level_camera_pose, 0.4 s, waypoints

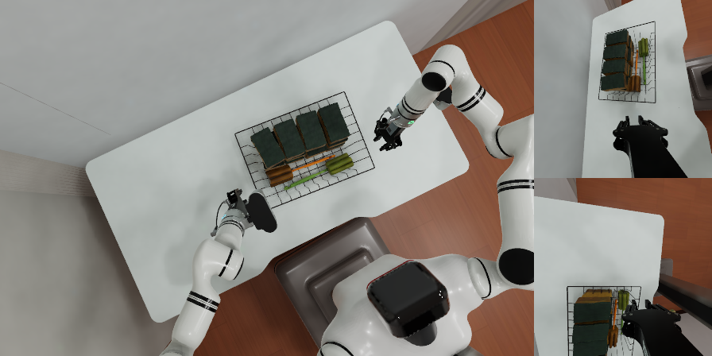R 316 1028 185, -10 96 -28, 45 -21 -87, 25. L -74 1024 30, 4 92 40, 42 34 -84, 26. Camera 1225, 0 100 8, 100 0 0
R579757296490596472545479413025 L481756258504592540542534416026

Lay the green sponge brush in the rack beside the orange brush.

R582756298490596473544480413026
